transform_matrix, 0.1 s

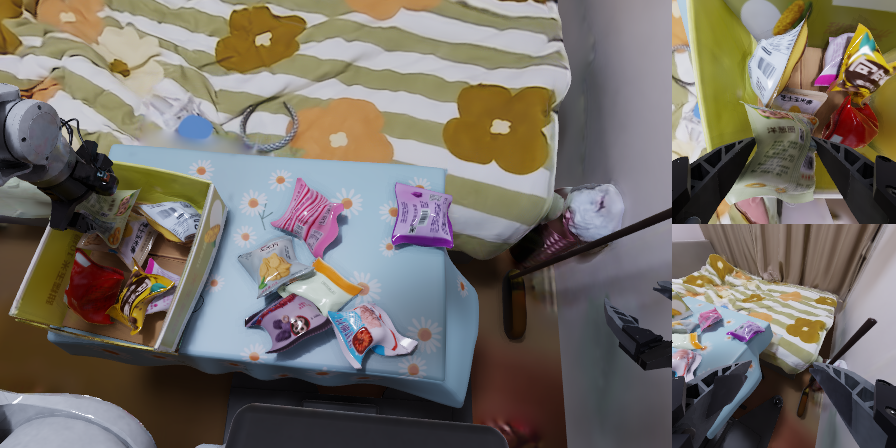R 259 -399 226, 75 34 -57, 42 -91 0, 79. L 366 447 137, 0 1 -100, -100 9 0, 68. Camera 91 15 881, 35 3 -94, 9 -100 0
right matrix: 0.521 0.416 0.745 0.259 0.243 -0.909 0.338 -0.399 0.818 0.005 -0.575 0.226; gripper: 0.079
left matrix: -0.092 -0.996 0.002 0.366 -0.996 0.092 0.005 0.447 -0.005 -0.002 -1.000 0.137; gripper: 0.068

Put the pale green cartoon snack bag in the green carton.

left matrix: -0.090 -0.996 0.000 0.366 -0.996 0.090 0.005 0.447 -0.005 0.000 -1.000 0.137; gripper: 0.067
